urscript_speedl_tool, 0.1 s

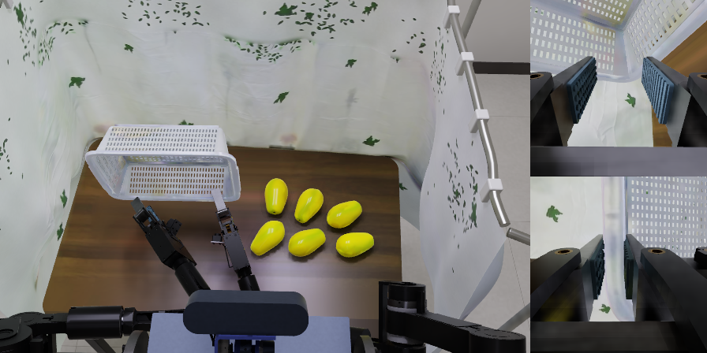R -125 1236 721, -34 -26 90, -2 -96 -28, 13. L -301 1177 652, -54 22 81, 41 91 3, 40. Camera 1434, 0 85 53, 100 0 0

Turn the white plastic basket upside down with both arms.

speedl(in_tool([0.000, 0.000, 0.000, 0.00, 0.00, 0.00]), a=5) # right
rq_move(255) # right
speedl(in_tool([0.041, -0.107, -0.051, -0.36, -0.23, 0.49]), a=5) # left
rq_move(128) # left
